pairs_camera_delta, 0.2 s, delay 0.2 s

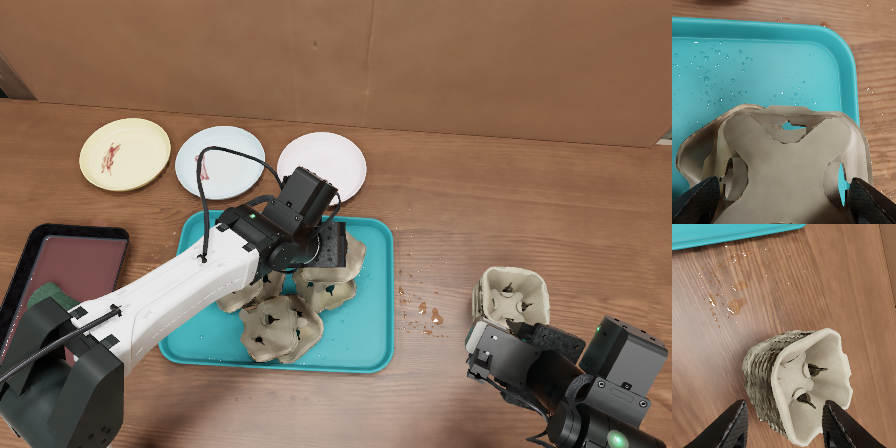R 234 155 656, -14 -23 96, 37 -91 -16, 37. L -17 38 793, 33 9 94, 94 -3 -33, 62. Camera 847, 2 -47 -88

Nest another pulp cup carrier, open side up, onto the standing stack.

R: position x=-56 y=+11 z=-19 rotation rx=+5.8 ry=-21.1 rz=+9.0 grip=+1 | L: position x=-10 y=+23 z=-62 rotation rx=+2.9 ry=+12.4 rz=-16.7 grip=-41
